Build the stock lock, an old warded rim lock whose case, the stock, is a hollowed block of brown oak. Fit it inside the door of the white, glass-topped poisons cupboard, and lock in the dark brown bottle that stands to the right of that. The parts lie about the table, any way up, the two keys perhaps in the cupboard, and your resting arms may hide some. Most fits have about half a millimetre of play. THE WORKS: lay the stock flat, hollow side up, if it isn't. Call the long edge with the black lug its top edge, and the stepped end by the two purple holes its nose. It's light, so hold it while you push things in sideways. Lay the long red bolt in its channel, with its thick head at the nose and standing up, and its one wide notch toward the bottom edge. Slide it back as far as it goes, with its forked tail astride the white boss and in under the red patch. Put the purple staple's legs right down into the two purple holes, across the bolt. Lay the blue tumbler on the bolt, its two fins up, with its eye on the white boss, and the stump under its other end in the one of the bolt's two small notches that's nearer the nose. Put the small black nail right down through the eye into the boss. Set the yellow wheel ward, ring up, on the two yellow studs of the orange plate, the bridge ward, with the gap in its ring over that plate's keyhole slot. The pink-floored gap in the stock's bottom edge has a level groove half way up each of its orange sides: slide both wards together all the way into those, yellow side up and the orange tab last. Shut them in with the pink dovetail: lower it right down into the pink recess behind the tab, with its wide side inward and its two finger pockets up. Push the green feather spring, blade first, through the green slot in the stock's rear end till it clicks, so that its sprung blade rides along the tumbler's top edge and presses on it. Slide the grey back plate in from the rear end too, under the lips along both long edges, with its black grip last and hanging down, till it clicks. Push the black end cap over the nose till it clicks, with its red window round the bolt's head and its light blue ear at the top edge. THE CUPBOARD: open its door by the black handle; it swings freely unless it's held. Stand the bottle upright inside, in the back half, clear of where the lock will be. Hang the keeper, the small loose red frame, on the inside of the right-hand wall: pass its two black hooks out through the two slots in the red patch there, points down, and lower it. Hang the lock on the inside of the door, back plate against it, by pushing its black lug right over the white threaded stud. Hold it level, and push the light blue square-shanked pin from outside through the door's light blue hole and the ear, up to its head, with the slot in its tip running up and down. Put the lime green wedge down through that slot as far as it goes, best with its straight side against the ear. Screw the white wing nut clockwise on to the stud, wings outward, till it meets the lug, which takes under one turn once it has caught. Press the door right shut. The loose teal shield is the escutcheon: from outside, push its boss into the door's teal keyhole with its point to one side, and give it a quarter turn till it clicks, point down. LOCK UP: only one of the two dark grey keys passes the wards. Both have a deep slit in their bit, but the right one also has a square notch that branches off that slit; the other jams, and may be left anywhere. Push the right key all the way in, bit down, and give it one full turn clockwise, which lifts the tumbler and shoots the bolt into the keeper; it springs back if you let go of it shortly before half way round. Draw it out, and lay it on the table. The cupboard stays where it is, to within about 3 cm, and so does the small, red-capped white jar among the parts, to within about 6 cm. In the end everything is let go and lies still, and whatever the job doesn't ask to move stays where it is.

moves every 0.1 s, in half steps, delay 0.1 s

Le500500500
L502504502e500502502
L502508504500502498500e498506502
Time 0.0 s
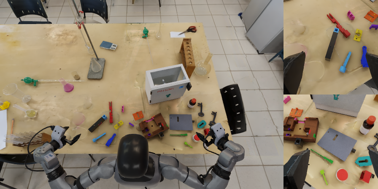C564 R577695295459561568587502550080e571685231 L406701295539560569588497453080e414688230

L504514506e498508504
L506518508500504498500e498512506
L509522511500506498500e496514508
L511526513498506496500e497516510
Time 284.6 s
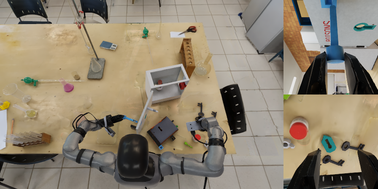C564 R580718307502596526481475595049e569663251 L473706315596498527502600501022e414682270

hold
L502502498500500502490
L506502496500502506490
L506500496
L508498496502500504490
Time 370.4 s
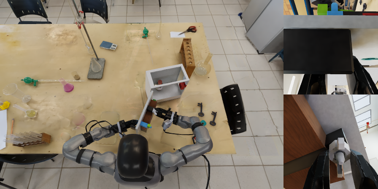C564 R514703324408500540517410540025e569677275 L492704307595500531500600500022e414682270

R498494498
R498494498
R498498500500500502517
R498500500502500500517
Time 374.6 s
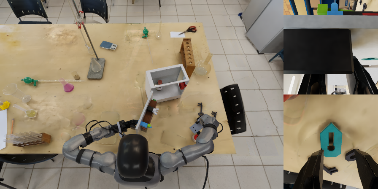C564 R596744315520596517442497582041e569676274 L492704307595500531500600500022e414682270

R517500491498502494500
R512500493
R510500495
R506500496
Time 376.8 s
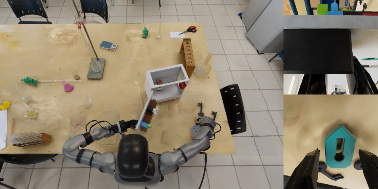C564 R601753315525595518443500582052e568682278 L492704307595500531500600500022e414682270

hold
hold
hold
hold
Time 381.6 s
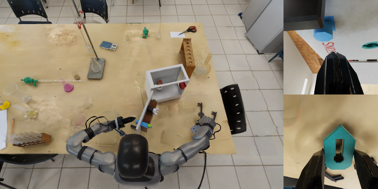C564 R601754315526595517443500582037e567683278 L490708315596488525508598516000e416687276

L540518562540500496500
L536504532524498499500
L539496510514498499500
L538492500504494502500
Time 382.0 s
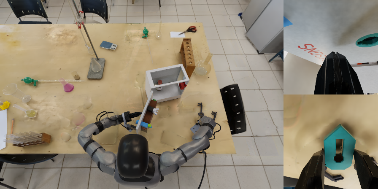C564 R601754315526595517443500582037e567683278 L498712323596482521510594533000e424696287

L546492495498494500500
L548492497496490500500
L550490497494490498500
L546490503494490500500
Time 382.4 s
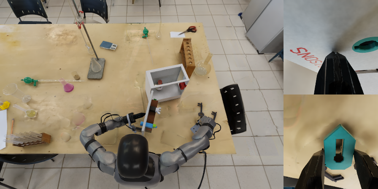C564 R601754315526595517443500582037e567683278 L505713322596485525507595531000e426698288

L547490507492490500500
L547490511492490498500
L545490513492488498500
L543492517494488498500
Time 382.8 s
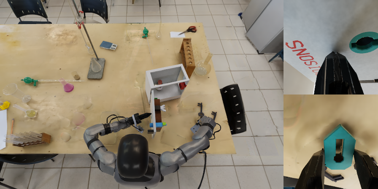C564 R601754315526595517443500582037e567683278 L513714323594488532504597526000e430701290

L543492517492488498500
L539492524492488500500
L538492528492486500500
L536492532492486500500
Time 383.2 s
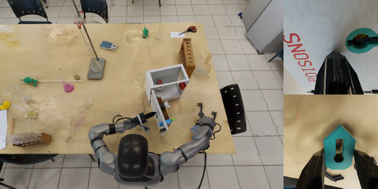C564 R601754315526595517443500582037e567683278 L520716325592491538501598519000e436704293

L536490534494486498500
L532488538494486498500
L532486538494486498500
L527484544492484498500
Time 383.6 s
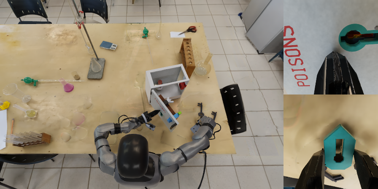C564 R601754315526595517443500582037e567683278 L526718329589495546499599512000e442707295

L525480547494484498500
L523480547494486498500
L519480551494484498500
L517480551494484496500
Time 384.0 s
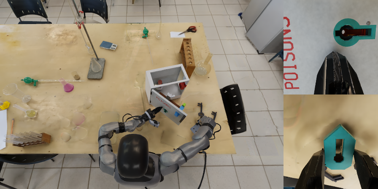C564 R601754315526595517443500582037e567683278 L530720335585500553498600504000e448708296

L513480553492484496500
L507480556492482496500
L503480556492482496500
L499480554492482494500
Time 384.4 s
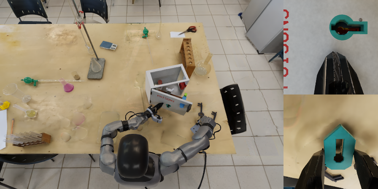C564 R601754315526595517443500582037e567683278 L532721343579505561498600495000e454708297

L497480552492482494500
L491480553492480494500
L487480553492480496500
L490476539496486496500
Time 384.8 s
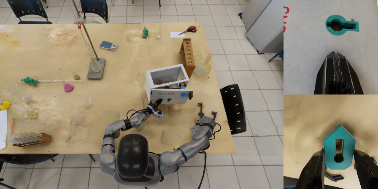C564 R601754315526595517443500582037e567683278 L531723350573509568501599486000e457708297

L495474524500492498500
L503470512
L508470504506500498500
L508468504508502498500e504498502
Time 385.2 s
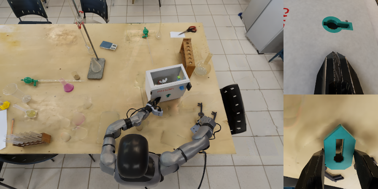C564 R601754315526595517443500582037e567683278 L529724354569512572501598482000e458708297

L510468503508502498500
L506474504508502498500
L502488502
L502492502
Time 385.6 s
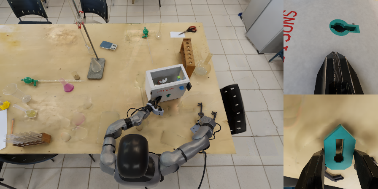C564 R601754315526595517443500582037e567683278 L530721354570510571503599484000e459708297

L500494502
L500494500
hold
hold
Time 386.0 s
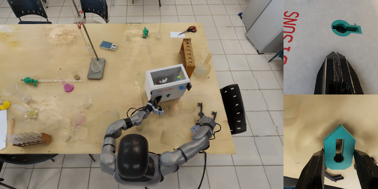C564 R601754315526595517443500582037e567683278 L530720354570509571503599485000e459708297

hold
hold
R500494500 L502502494
R500490500 L503502490
R500470502 L488504467494502504500
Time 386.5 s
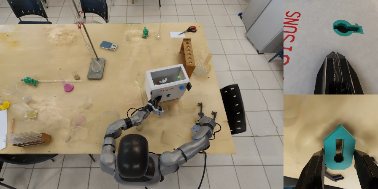C564 R601753315525595517443500582037e568682278 L530720354569508572503599486000e458708297

R498454504 L475510445488506507500
R467458524521498515490 L438516436477512513500
R436472542540498532490 L410522439467514520500
R410476562555496543490 L392520442461512522500
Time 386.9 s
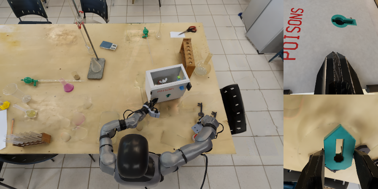C564 R599747316522595523444493583037e569678275 L520719349569517570496598481000e448706296

R398470574561496544490 L392518442459510520500
R394466574563496544490 L392518444457506523500
R396462572563498542490 L387518451459502524500
R392456573565498542490 L394516444459502524500
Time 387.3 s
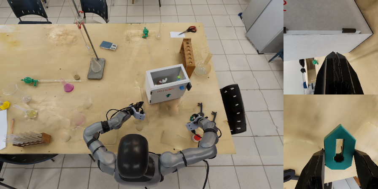C564 R584743326499584554450453573037e571675268 L497720343565542564480590461000e428697289

R394452570565500542490 L383512453461496524500
R394448569565500542490 L389510449463494524500
R396446566565502542490 L387506451465492524500
R390442565567502542490 L383506453465488524500
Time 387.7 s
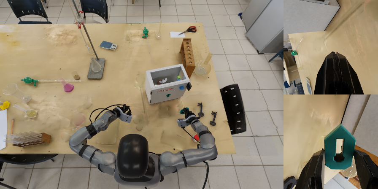C564 R567736337482557580466420549038e571676268 L474722336552564556468576443000e417687277

R391440561567506542490 L381506453467488524500
R393436557565508542490 L377506453467484524500
R397432552565510542490 L375506451468482526500
R425444547548508531490 L375504451468482526500
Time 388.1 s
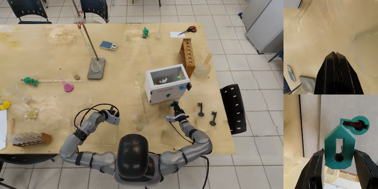C564 R549729346475519595488402516038e569682275 L452721328535581547462558428000e413679265

R458460539531508518490 L375504451469480524500
R480470527517504509490 L371502450471478524500
R487478517510502505490 L371504446471476524500
R490482509506500504490 L383506449473478522500
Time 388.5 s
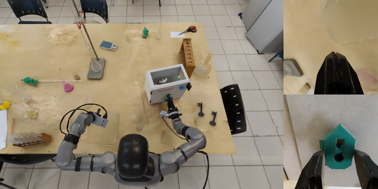C564 R542725351478501598498400501038e566688280 L430720320516592537462540416000e413675258

R488484507506498504490 L395508454475480522500
R488484507504498504490 L434510468481488513500
R486484507504498504490 L465512478488492505500
R486486505504498506490 L485514485492496500500
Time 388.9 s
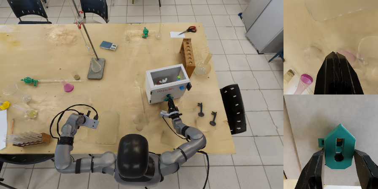C564 R543724352479501598498400500038e566688280 L416719315503596529466529411000e413673255

R488488505504498504490 L491514487492496498500
R490492503 L491514489492496498500
R494494500 L491514489492496498500
R496496500 L496510492494496498500
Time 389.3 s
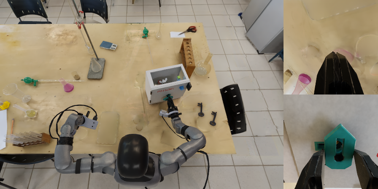C564 R542723353479499598500400499038e566688280 L415720314502596528466527410000e413673255

L500506496
L502504498
hold
hold
